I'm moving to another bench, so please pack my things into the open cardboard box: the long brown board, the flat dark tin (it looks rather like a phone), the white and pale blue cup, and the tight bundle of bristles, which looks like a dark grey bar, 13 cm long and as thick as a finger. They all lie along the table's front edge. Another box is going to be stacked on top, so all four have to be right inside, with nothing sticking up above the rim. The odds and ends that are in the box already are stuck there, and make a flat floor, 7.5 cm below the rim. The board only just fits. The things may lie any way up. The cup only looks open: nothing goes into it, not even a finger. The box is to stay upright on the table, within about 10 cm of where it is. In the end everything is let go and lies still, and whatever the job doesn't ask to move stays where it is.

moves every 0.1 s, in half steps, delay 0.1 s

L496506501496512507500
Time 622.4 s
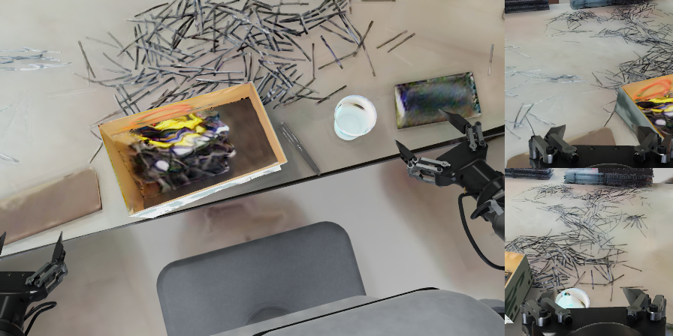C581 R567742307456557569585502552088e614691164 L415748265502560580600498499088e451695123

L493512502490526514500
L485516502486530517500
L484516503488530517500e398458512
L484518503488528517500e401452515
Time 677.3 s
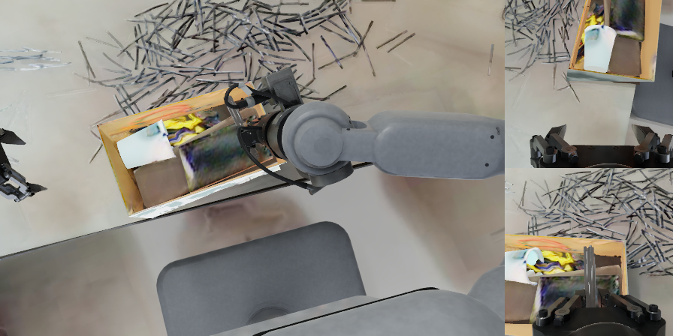C581 R494764311465590524588523541014e612694285 L413750291528596503547489413087e391612224

R458524495497508501490
R480538496
R491548503
R492548498500502500490
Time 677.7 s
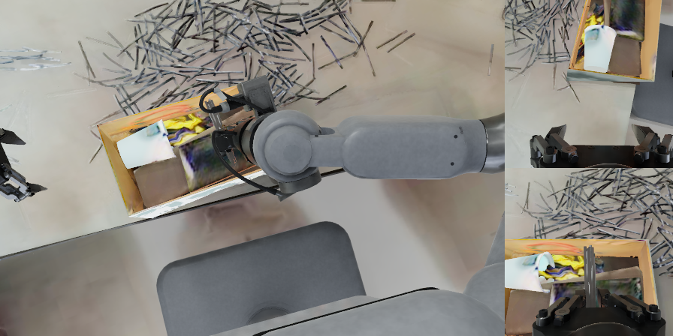C581 R488771310465590525589524538014e605699287 L413750291528596503547489413087e391612224

R496538499
R499532497
R500526500
R498520499
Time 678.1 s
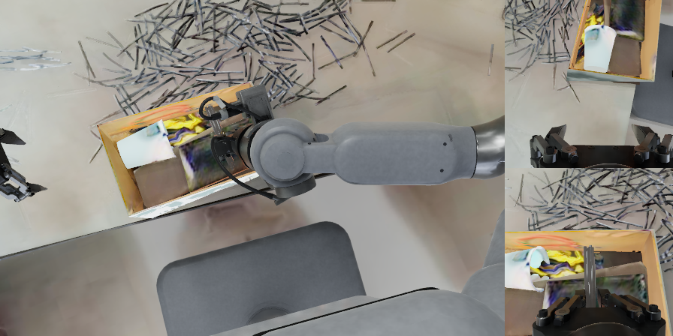C581 R487777310465590525589524538014e604701286 L413750291528596503547489413087e391612224

R498518499
R498516499
R500516500
R498516499
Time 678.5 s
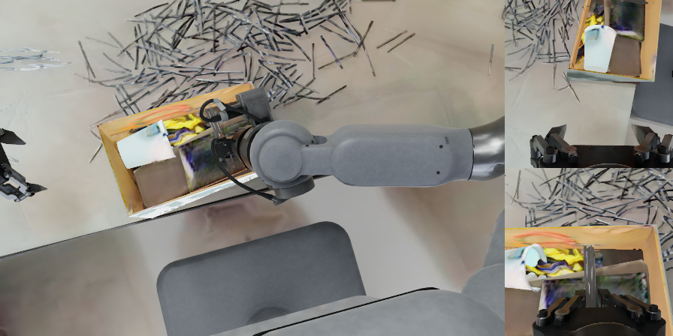C581 R487780310465590525589524538014e603702286 L413750291528596503547489413087e391612224

R498514499
R498508499
hold
hold
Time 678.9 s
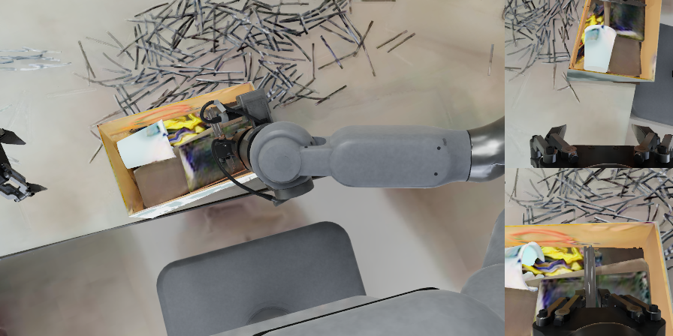C581 R487782310465590525589524538014e603703285 L413750291528596503547489413087e391612224

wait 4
R500500500500500500514
R500500500500500500513
R500500500500500500510
hold
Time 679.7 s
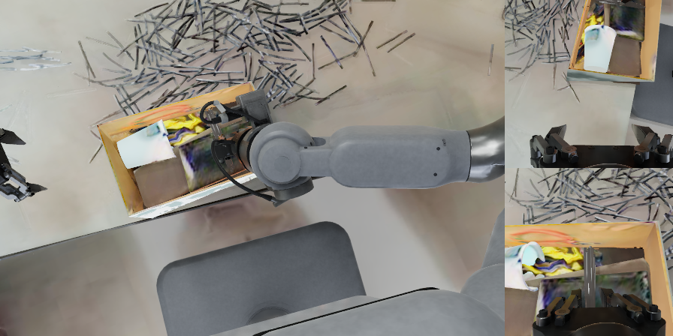C581 R487782310465590525589524538025e603703285 L413750291528596503547489413087e391612224

hold
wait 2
R500476500
R500450500
R499418504
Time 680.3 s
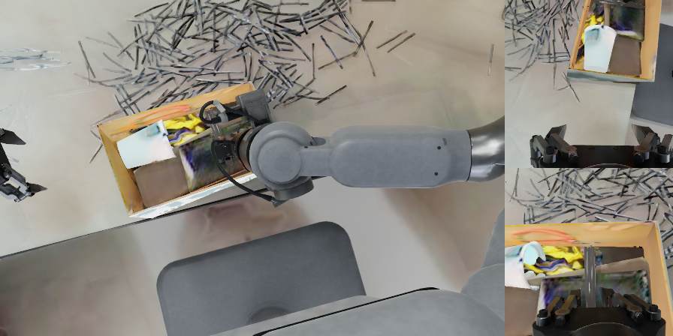C581 R487778309465590525590524537025e604701286 L413750291528596503547489413087e391612224

R501404503
R511396499
R522396496
R530398492
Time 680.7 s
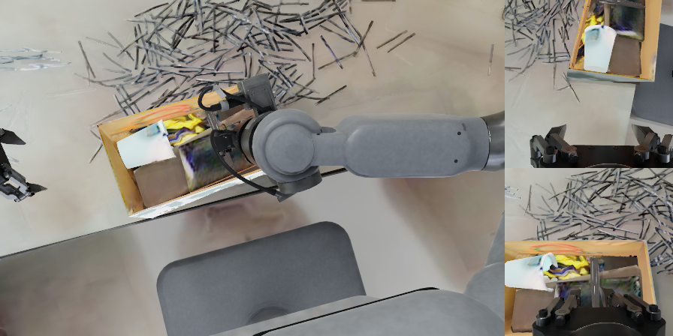C581 R490759309466591524590524537025e606695289 L413750291528596503547489413087e391612224

R534398492
R520438496
R506478502
hold
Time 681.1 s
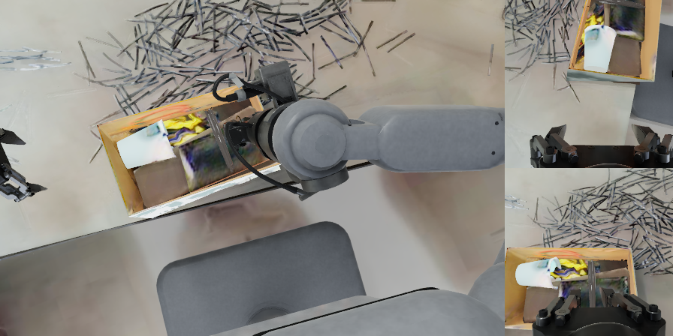C581 R494746308465590525589524538025e610689290 L413750291528596503547489413087e391612224

hold
hold
hold
hold
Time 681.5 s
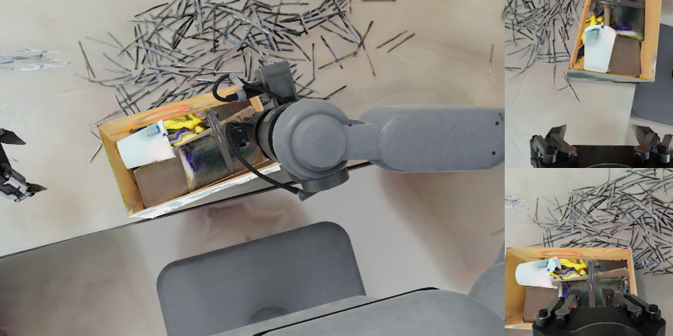C581 R494746308465590525589524538025e610689290 L413750291528596503547489413087e391612224

hold
hold
hold
hold
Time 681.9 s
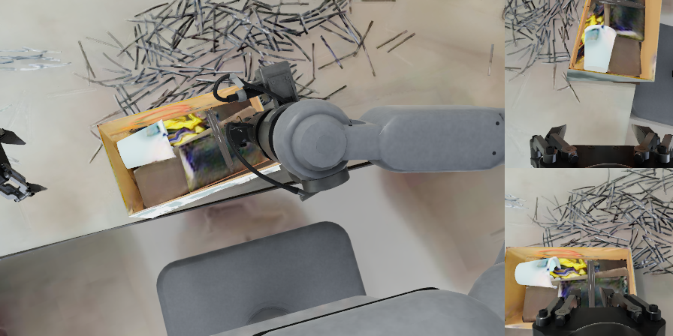C581 R494746308465590525589524538025e610689290 L413750291528596503547489413087e391612224

hold
hold
hold
hold
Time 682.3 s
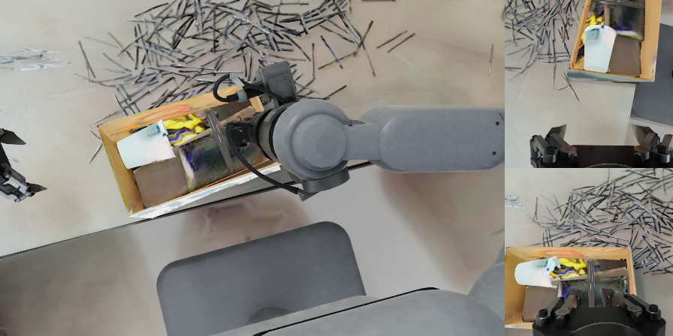C581 R494746308465590525589524538025e610689290 L413750291528596503547489413087e391612224

done
